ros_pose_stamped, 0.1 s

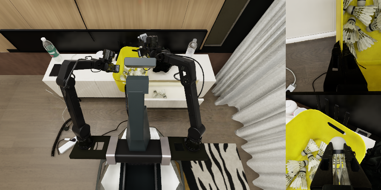R 528 -6 287, 80 39 -46, 44 -90 1, 17. L 431 183 180, 56 -13 -82, -15 -99 5, 3. Camera -198 -29 950, 48 1 -88, 2 -100 0
right_pose: {position: {x: 0.5282, y: -0.0061, z: 0.2869}, orientation: {x: -0.830, y: -0.196, z: -0.510, w: 0.112}}
right_gripper: {position: 0.0166}
left_pose: {position: {x: 0.4311, y: 0.1828, z: 0.1801}, orientation: {x: 0.952, y: -0.062, z: 0.296, w: 0.047}}
left_gripper: {position: 0.0030}

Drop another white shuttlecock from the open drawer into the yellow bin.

right_pose: {position: {x: 0.5336, y: 0.0139, z: 0.2845}, orientation: {x: -0.828, y: -0.194, z: -0.514, w: 0.114}}
right_gripper: {position: 0.0000}
left_pose: {position: {x: 0.4312, y: 0.1827, z: 0.1801}, orientation: {x: 0.952, y: -0.062, z: 0.297, w: 0.046}}
left_gripper: {position: 0.0000}
